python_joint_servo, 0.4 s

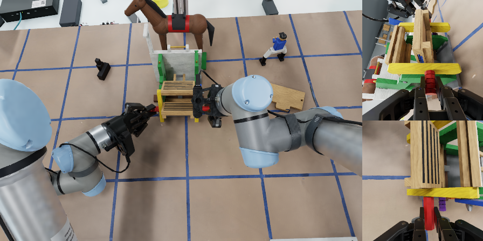R joints 103 -75 123 -162 -82 285, 522 -81 95, 35 23 -91, 94 -4 35, 18. L joints -80 -135 -136 59 33 99, 529 110 90, 61 -73 -30, -43 2 -90, 20. Camera 175 -20 791, 40 4 -91, -2 -100 -5
right.servo_j([1.791, -1.305, 2.141, -2.829, -1.423, 4.968])
right.gripper.move(0.018)
left.servo_j([-1.392, -2.361, -2.371, 1.028, 0.578, 1.723])
left.gripper.move(0.020)

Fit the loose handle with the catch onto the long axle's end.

right.servo_j([1.797, -1.302, 2.136, -2.826, -1.426, 4.974])
right.gripper.move(0.000)
left.gripper.move(0.000)
